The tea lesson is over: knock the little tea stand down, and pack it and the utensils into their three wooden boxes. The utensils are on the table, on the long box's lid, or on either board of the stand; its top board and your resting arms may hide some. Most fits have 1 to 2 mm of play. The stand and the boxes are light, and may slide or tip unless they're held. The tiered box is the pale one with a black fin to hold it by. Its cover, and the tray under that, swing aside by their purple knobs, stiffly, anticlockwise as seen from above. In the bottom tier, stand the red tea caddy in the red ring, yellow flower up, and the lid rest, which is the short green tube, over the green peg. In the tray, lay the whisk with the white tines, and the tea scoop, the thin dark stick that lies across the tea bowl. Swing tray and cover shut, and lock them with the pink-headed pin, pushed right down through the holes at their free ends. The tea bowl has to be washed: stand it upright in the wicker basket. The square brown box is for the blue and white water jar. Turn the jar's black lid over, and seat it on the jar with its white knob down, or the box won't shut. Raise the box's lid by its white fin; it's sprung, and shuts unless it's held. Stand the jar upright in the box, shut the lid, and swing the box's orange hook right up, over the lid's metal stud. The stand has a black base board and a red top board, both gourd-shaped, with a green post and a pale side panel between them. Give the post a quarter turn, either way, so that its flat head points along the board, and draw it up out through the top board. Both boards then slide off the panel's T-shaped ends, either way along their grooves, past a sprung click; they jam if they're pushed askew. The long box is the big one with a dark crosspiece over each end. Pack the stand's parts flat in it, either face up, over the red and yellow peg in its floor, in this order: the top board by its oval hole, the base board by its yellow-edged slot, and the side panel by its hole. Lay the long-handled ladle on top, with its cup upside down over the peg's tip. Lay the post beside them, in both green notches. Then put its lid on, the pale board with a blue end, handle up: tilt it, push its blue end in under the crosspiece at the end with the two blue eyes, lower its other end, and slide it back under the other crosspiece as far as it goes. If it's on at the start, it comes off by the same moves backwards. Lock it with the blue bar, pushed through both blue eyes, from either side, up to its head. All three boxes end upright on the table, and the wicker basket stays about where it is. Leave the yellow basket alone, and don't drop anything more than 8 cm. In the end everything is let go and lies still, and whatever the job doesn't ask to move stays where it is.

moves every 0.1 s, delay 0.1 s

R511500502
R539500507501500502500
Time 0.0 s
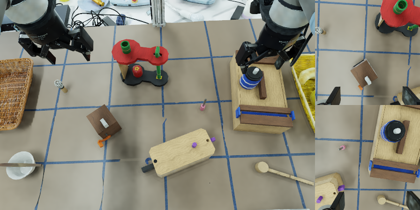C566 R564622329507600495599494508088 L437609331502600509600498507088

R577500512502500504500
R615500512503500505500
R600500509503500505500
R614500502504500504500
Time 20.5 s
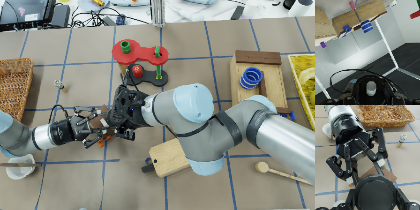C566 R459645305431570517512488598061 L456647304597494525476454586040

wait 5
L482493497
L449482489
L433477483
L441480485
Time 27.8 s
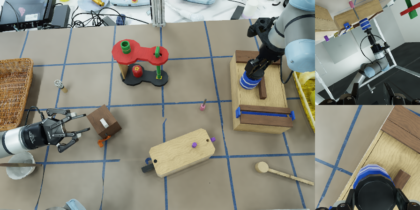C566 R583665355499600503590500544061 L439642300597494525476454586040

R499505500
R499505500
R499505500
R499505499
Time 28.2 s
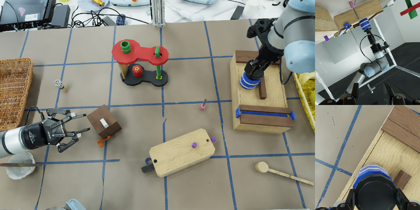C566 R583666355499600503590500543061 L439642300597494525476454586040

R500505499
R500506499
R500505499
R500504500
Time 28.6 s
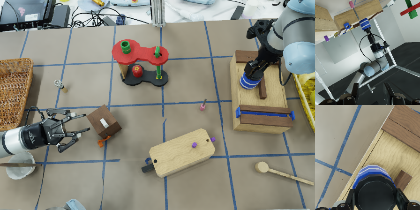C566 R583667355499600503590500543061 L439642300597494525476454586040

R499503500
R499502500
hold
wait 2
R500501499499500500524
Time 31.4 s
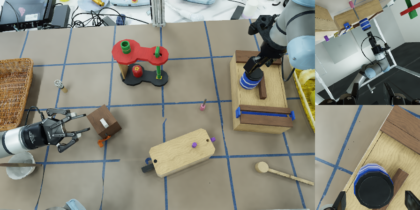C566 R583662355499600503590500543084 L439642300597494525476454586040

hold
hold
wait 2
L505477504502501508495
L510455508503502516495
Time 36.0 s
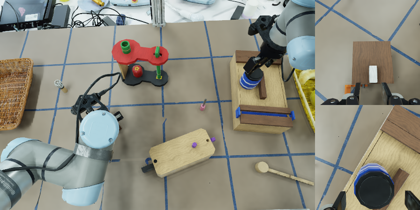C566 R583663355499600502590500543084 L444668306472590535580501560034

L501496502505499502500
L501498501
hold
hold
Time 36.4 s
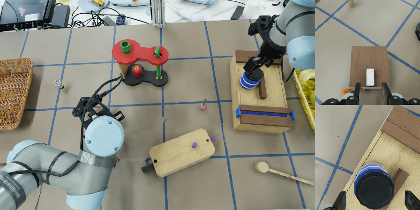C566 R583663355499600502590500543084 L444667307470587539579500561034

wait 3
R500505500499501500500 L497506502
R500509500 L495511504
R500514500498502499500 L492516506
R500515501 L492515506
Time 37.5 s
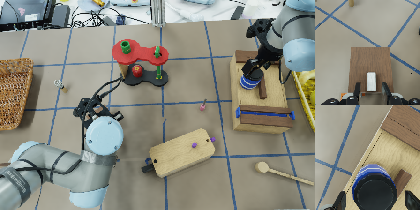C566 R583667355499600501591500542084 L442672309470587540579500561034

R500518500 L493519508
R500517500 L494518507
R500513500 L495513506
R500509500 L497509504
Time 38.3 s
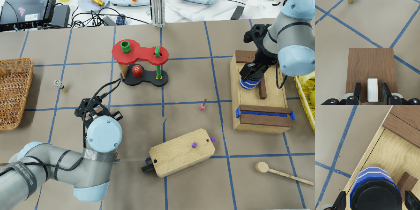C566 R583672355500600500591500542076 L440677312470587540579500561026

R500499501500500500460 L499500499500500500482
R500499501500500500460 L499500500500500500486
R500489500500500500460 L498495502495500496486
R500479500500500500460 L496490505490500493486
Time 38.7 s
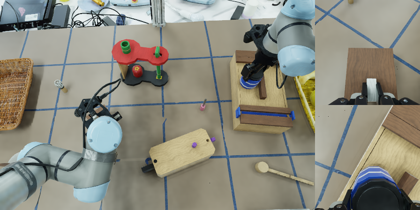C566 R583672355500600500591500542067 L440677312470587540579500561015

R500479500 L494486507486500490490
R500482501 L493483509483500488490
R500488501 L494485508487500490490
R500493501 L493486509486500489490
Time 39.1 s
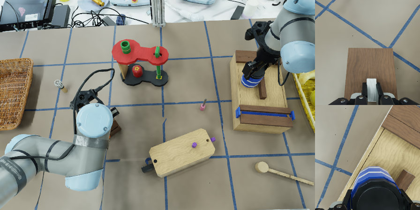C566 R583668355500600500591500542067 L439675313476592531579500561015

R500495501 L491487511486500488490
R500496501 L490487513484500487490
R500497501 L489487514483500486490
L488488515482500486490
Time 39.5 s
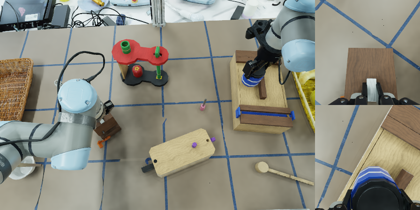C566 R583667355500600500591500542067 L437672315485597519579500561015

L488489516482500486490
L487490516481500485490
L487491517481500485490
L487492517481500485490
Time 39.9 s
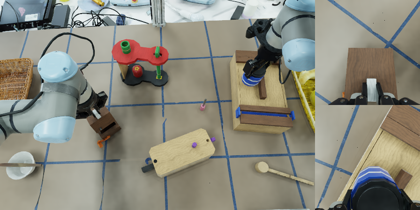C566 R583667355500600501591500542067 L434670319497600504579500561015

L487493517481500485490
L486494518481500485490
L486495518481500485490
L486497518481500485490
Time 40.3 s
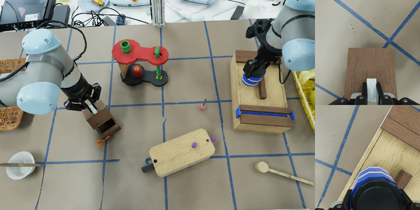C566 R583667355500600501591500542067 L431668323509599487579500561015

L486498518481500485490
L486499518481500485490
L486500518481500485490
L486501518481500485490
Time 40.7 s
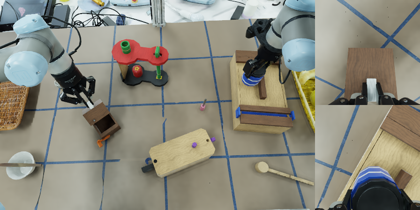C566 R583667355500600501591500542067 L428668327521594472579500561015

L487502517481500485490
L487503517481500485490
L487504517482500486490
L490503513486499489490
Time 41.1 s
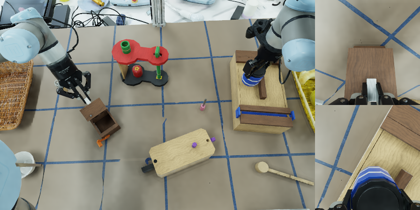C566 R583667355500600501591500542067 L425669331532585457580500560015

L490504512487499490490
L491504511488499490490
L492504510488500491490
L492505510488500491490
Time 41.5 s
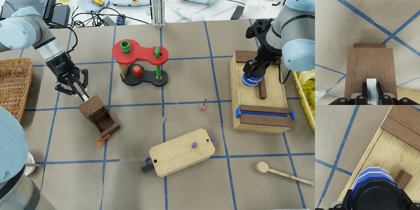C566 R583667355500600501591500542067 L423670334540576448579500561015

L493506509489500491490
L494506508490500491490
L494506507491500492490
L495506506491500493490
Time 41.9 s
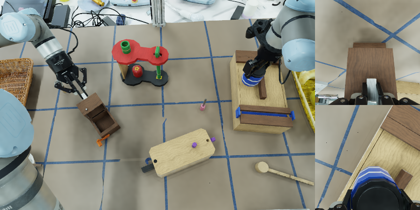C566 R583667355500600501591500542067 L421671336545567441580500561015

L496505506492500493490
L496505505492500494490
L496504505493499495490
L496504504494499495490
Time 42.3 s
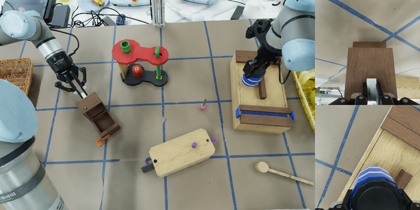C566 R583667355500600500591500542067 L420673338548561437580500560015

L497504504494499496490
L497503503495500496490
L498503503496500496490
L498503502496500497490
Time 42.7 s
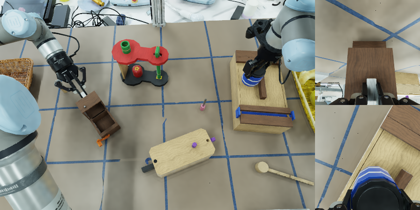C566 R583667355500600500591500542067 L420674338550556434579500561015

L498503502496500497490
L498503502496500497490
L498503502496500497490
L498504502497500497490
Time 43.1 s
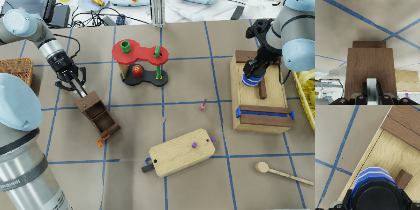C566 R583667355500600500591500542067 L419674339551552432580500560015

L498504502497500497490
L498504502497499497490
L498504502497499497490
L498503502496499497490
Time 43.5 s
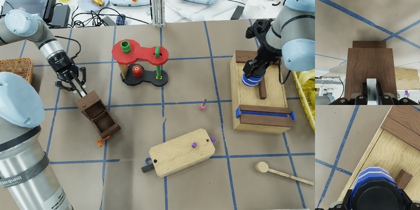C566 R583667355500600500591500542067 L419675339553549431580500560015

L498503502496500497490
L498502501497500498490
L499502501
hold
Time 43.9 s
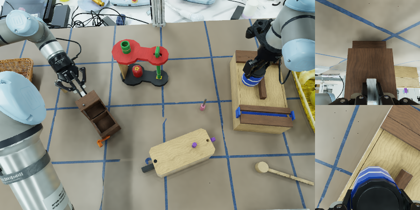C566 R583667355500600500591500542067 L419676340554546430580500561015

hold
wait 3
R489495501
R462481502500498500490
R422461501500497500490
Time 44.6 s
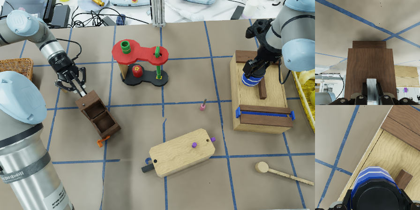C566 R582666355500600501591500542067 L418676340554546429580500561015

R379438494500495500490
R394445493500495500490
R370431480500494500490
R403448481500496500490
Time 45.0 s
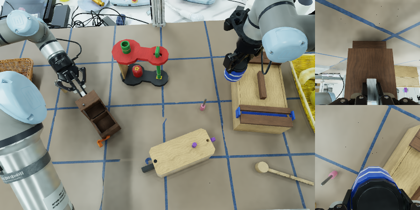C566 R560655355499600500589500545067 L418676340554546429580500561015

R384436467500495500490
R413451472500497500490
R399442459500496500490
R400441452500496500490
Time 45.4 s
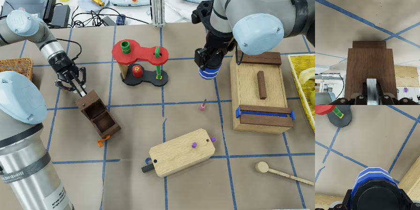C566 R534642349499600500588500548067 L418676340554546429580500561015

R422453460500496500490
R437460464500497500490
R461474476
R477484485
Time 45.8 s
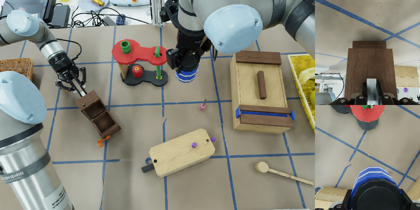C566 R514630339499600500586501551067 L418676340554546429580500561015

R488491491
R494495495
R498498498
hold
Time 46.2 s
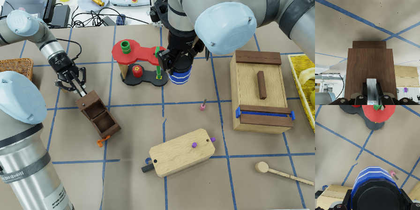C566 R509627336499600500586501552067 L418676340554546429580500561015

hold
hold
R502500501
R502500501
R502500501
R502501501
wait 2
R485510503
R443535504500497500490
R385572499500495500490
R392567499500495500490
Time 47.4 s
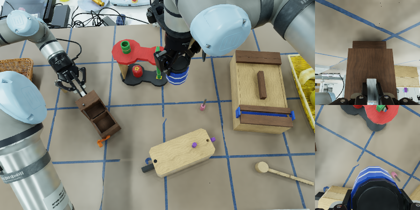C566 R505630337499600500585500552067 L418676340554546429580500561015

R413554497500496500490
R383577481500495500490
R408561483500496500490
R369592461500495500490
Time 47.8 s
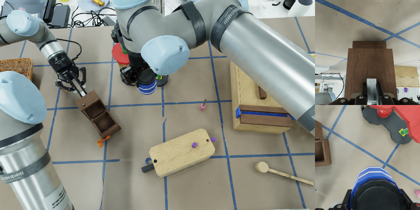C566 R479645336499600500583500556067 L418676340554546429580500561015

R396575466500496500490
R422557472500497500490
R413569459500496500490
R420565458500496499490
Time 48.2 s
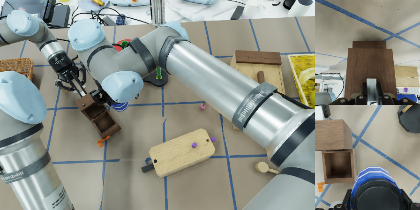C566 R454663328499600500581500558067 L418676340554546429580500561015

R435554464500497499490
R456538474
R475522484
R488512492
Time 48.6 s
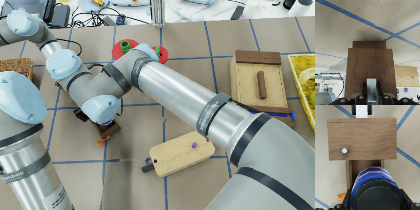C566 R439676320500600500580500561067 L418676340554546429580500561015

R494506496
R497504498
R498503499
R499502499
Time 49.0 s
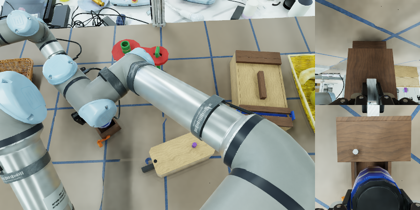C566 R436678318500600500579500561067 L418676340554546429580500561015

R499502500
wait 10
R498502500
R497504501
R497508501
R498511501
R499514501
R499515501
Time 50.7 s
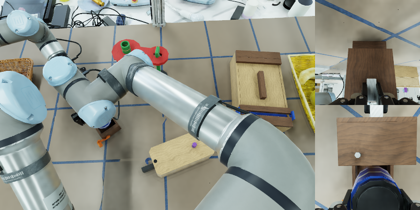C566 R435679319500600500579500561067 L418676340554546429580500561015

R500516500
R500516500
R501514499
R501513499
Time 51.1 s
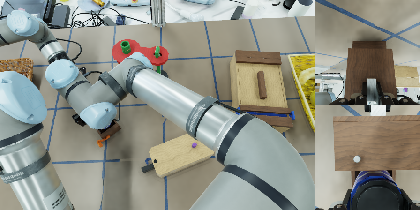C566 R435683319500600501579500561067 L418676340554546429580500561015

R501512499
R501511499
R501510500
R501509500
